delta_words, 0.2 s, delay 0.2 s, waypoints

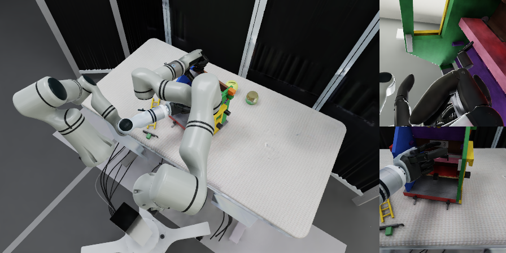R 49 695 686, 37 92 -9, 25 0 97, 34, tips -17 95 113, -33 124 135, -29 87 77, -41 86 60, -60 81 54. L 35 783 633, 80 -55 -23, 40 22 89, 96, tips 24 71 132, 41 154 140, 36 84 80, 48 85 63, 64 81 53. Camera 976, 0 83 55, 100 0 0

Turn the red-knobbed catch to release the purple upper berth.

R down 3 tipaway 0 close 1t500501499i500499500m500500500 L right 0 tipaway 0 open 6t500501500i500499500l500500500
